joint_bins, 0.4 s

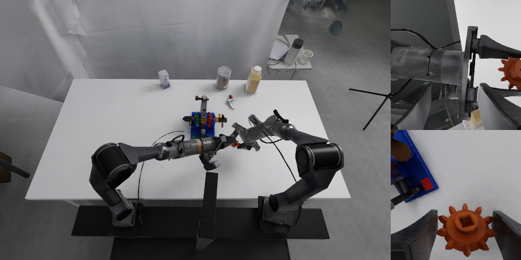R joints 21 94 -44 44 43 6, 286 -166 76, 16 49 -86, -51 -70 -50, 56. L joints -53 95 -47 37 -35 81, 224 -115 184, 28 -92 -27, 21 34 -92, 44. Camera -173 38 927, 52 -2 -85, -1 -100 2

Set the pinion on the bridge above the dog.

128 128 132 137 133 126 37 136 140 122 172 136 138 105
